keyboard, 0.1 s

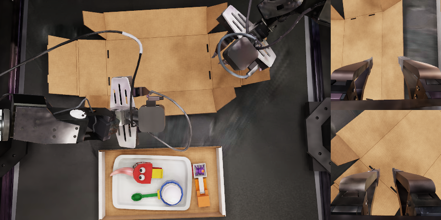R 129 600 196, -48 85 -21, -72 -24 66, 18. L -37 614 87, 50 82 30, 7 30 -95, 44. Camera 717, 0 99 12, 100 0 0

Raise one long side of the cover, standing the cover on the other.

R> a5 f2 w4 k1 e3 l1 x1 L> d1 f13 s1
